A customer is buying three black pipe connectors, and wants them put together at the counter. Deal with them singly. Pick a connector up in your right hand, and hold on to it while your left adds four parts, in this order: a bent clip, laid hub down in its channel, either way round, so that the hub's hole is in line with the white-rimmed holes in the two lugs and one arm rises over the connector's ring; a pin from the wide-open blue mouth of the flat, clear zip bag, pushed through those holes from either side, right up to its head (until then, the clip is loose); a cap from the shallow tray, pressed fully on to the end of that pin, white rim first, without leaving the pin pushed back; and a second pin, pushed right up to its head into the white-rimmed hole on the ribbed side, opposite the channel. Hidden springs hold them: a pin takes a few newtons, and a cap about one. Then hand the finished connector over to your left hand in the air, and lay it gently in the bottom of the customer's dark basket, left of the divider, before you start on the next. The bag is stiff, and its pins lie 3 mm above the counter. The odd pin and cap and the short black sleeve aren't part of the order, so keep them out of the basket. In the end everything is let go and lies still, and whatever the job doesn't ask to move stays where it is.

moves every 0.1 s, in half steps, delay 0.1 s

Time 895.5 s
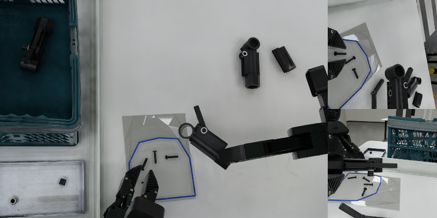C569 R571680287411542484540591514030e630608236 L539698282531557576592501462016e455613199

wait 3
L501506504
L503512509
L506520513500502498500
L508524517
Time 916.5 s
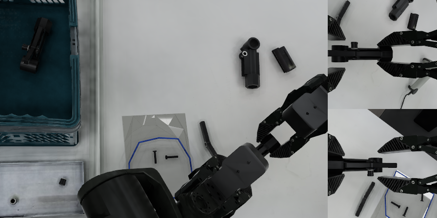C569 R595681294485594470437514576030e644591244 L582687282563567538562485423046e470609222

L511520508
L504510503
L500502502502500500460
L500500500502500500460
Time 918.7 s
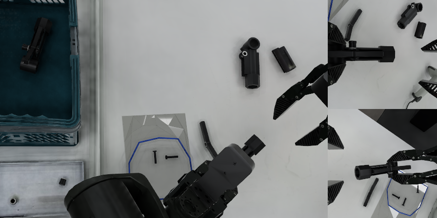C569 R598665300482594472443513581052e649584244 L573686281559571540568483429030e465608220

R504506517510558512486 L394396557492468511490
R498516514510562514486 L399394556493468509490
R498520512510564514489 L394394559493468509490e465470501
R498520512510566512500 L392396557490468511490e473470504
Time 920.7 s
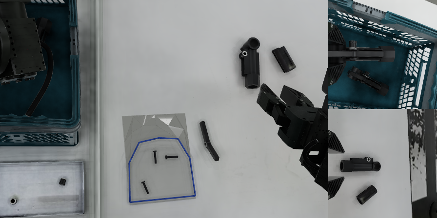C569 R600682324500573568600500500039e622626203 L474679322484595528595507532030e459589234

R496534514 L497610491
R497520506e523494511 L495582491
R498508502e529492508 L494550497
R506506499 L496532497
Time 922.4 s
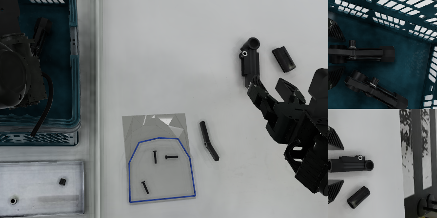C569 R600689331501562578600500499050e627625204 L473701321483595526594508532040e471594237

R499560508516500500500e492500513 L504390503
R503544521508498499500 L504360511
R498538524 L508348511
R497522520 L508342513505502497500
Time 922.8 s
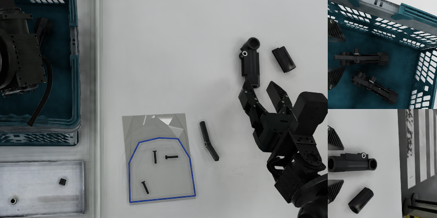C569 R600699334500553585600500499050e625625205 L473681320482595524594509533041e460590233

R498514512 L508344511507502497500e469474493
R499508508e507494519 L533378499507502497500e477490489
R497506504e512492516 L567412488507502493500
L604462465507506493500
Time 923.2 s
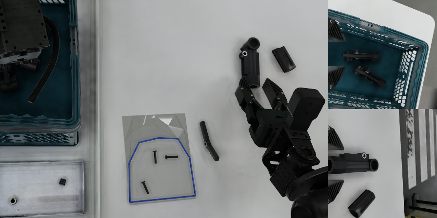C569 R600702336500553585600501499050e623624209 L478654320484595527594507532041e454587231

L628488456511508492500
R500500500500500498460 L648506445510508489490
R500500500500500500460 L650506444510508489490e514530490
R498492500500500500460 L658522443510508487492e523530493
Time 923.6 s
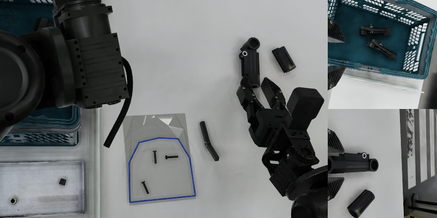C569 R600702336500553585600500500036e625624210 L503651311490594534595499530037e456594227

R500486500500500500471e520494503 L659538439510510489500
R498472500500500502471e531494499 L655560436508510489500
R498460500501498504471 L644574441505508491500
R496464489498500526490 L630582445505508491500
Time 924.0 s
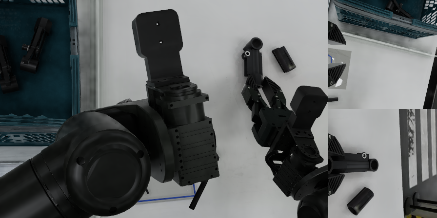C569 R600699336500554584600501499030e628623209 L533660301499591542596490525032e464603226

R502484472493504544490 L625584446505508491500e563546483
R512492459489506561490 L617584447503506492500
R512492449487506575490 L617580449505506493500
R524490449486508577490 L591564459503504494500
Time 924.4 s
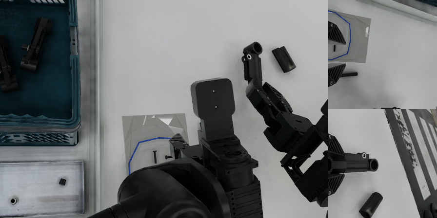C569 R599696330481556581593537496030e635623203 L558675293506588547597483520032e477612222

R522492449486508579490 L564550465501502496500
R520494448486506579490 L530522486
R524500447484506577490 L511508492
R526502451485508571490
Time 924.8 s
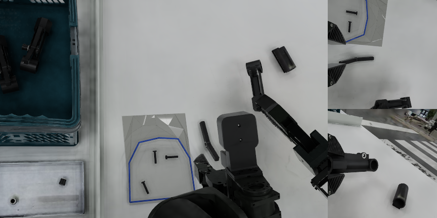C569 R600693320453544577556582487030e640622197 L569684287509588548596481518032e486616220

R523502455486508569490
R515510470489504545490
R514518488494504523490 Le494490513
R504516499499502510490 Le494490515
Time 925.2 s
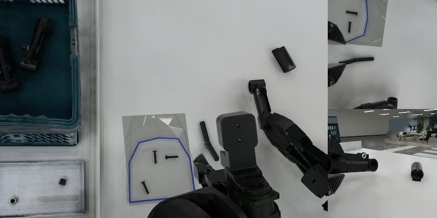C569 R604694312441529576519596478030e641621199 L569684287509588547596480518032e486616220

R498522500
R496510501
R498504502
R498500500502500502514
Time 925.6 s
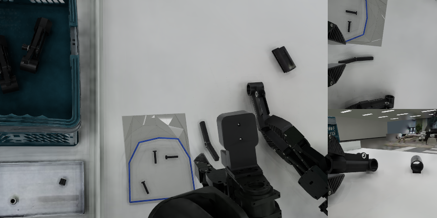C569 R604697311441528576517596477030e640621203 L569683287509587548596480518032e485615221

R498498500502500502509
R499494480500500500508
R500488462 Le494492511
R503488454 Le494490511
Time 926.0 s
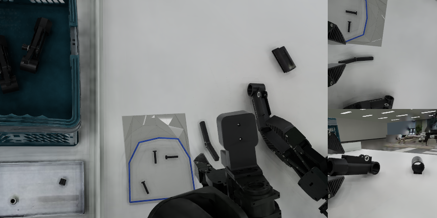C569 R604697309441528576516596478038e641621200 L569683287509588547596480518032e485615222

R504488460
R503472478
R501458492
R500464500502494484500
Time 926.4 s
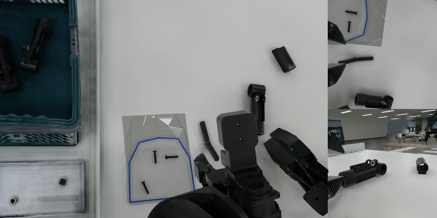C569 R605693303441528576516596477038e644621191 L569683287509587548596480518032e484614223

R498482500505490468500
R495492503506484444514
R491496503507480426514
R487490504510476419511e513492480 Le496490512
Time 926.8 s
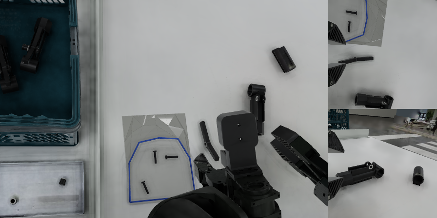C569 R606691304447545572547586481044e647619186 L569683287509587548596480518032e484614223

R484492502508476418505e509494493 Le496490512
R483490504508476420500
R481490505508474420500
R479490507507476424500
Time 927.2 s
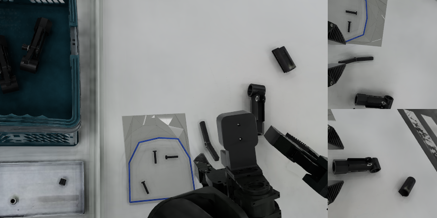C569 R606692304472569567591542495052e649618185 L569683287509587548596480518032e484613224

R477490507506478432500
R479492505505484456500
R483492504503490478500
R494496501501496492500
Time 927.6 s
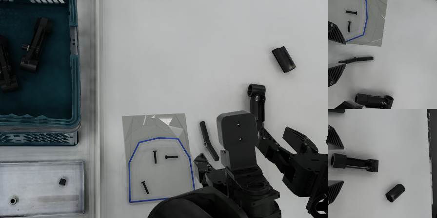C569 R604692305494574567600502507052e649618192 L569683287509587548596480518032e484612225

R496496501 Le497494508
Le497494508
hold
hold
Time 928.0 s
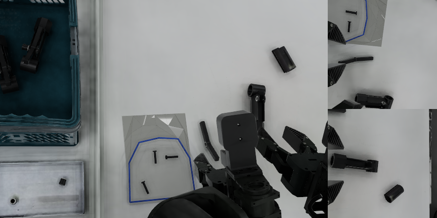C569 R603692305494573568600500508052e648618193 L569683287509587548596480518032e484612225

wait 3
R496506501500504500500
R493514505500508500500
R489530508500516500500
R488540512500522500500
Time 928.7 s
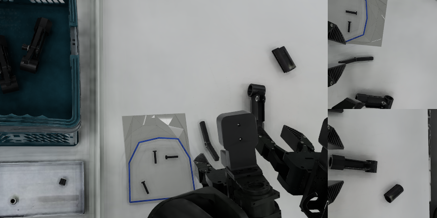C569 R603693306497573568600500504052e646619193 L569683287509587548596480518032e484612225

R486546512498514502500
R494544515
R504536517
R500530514
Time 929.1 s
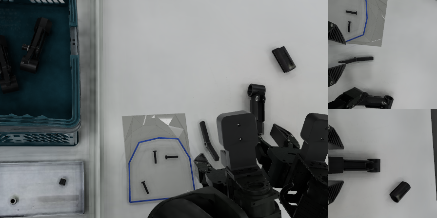C569 R601700310502573568600500496052e638623196 L569683287509587548596480518032e484612225

R501522508
R499514504
R500508502
R498506500
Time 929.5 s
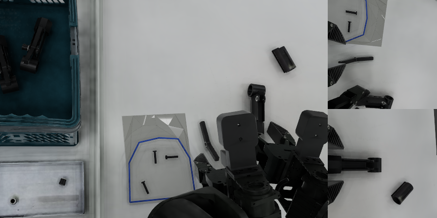C569 R601704311503573568600500496052e636623198 L569683287509587548596480518032e484612225

R500504500500502500460
R498504498500502500460
R498502498500500500460
R500504498500500500471
